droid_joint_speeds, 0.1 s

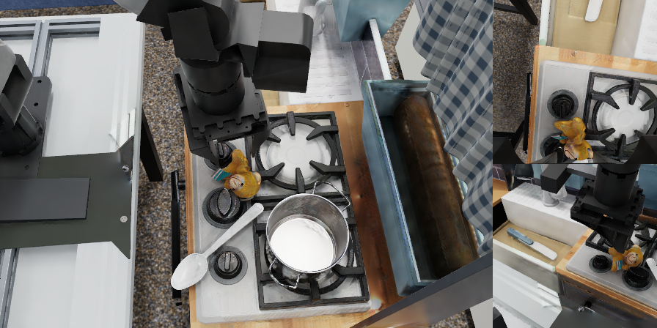R joints -12 93 62 -56 -10 -111, 291 -74 223, 7 17 -98, 99 14 10, 42. Camera 280 -356 745, 4 46 -89, 100 -8 1

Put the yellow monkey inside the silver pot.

[0.02, 0.08, -0.09, 0.32, -0.03, 0.06, 0.43]
